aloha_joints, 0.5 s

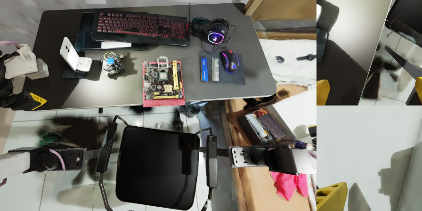R joints -93 165 100 -7 -56 -27, 114 -887 -174, 82 -21 -54, -53 -63 -57, 59. L joints 1 77 74 -83 13 68, 227 367 187, 8 -23 -97, -93 -38 1, 94. Camera 56 5 547, 29 -2 -96, -1 -100 1
[0.011, 1.342, 1.296, -1.445, 0.227, 1.190, 0.99, -1.622, 2.881, 1.745, -0.129, -0.975, -0.473, 0.62]

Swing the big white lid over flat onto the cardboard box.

[0.011, 1.342, 1.296, -1.445, 0.227, 1.190, 1.00, -1.644, 2.757, 1.603, -0.115, -1.010, -0.847, 0.62]
